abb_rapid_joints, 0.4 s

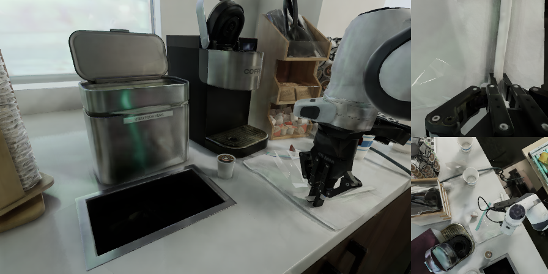R joints -20 -1 29 -152 7 153 -73, 423 75 19, 2 6 -100, -97 25 0, 13. Camera 252 482 318, 75 -52 -41, -56 -83 4
MoveAbsJ [-20.0,-1.3,29.3,-152.0,7.1,152.9,-72.6], vmax, fine, tool0;
g_MoveTo 13.0;

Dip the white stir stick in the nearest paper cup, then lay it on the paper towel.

MoveAbsJ [-20.2,-0.8,29.4,-151.4,6.8,152.7,-72.5], vmax, fine, tool0;
g_MoveTo 0.0;
